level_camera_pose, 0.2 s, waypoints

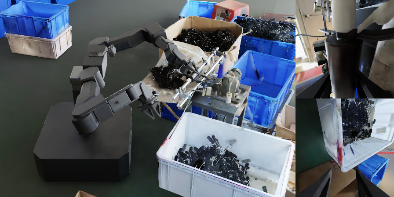R 43 1055 1383, 52 80 -29, 69 -60 -40, 45. L 273 986 1682, 77 51 -39, -44 86 26, 38. Base. Camera 1095, 0 56 83, 100 0 0
R511764596552580471569440460045 L568747671577551461456586526038 B500500500

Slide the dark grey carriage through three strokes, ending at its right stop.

R511764596552580471570440460045 L565746665576550458456586525000 B500500501
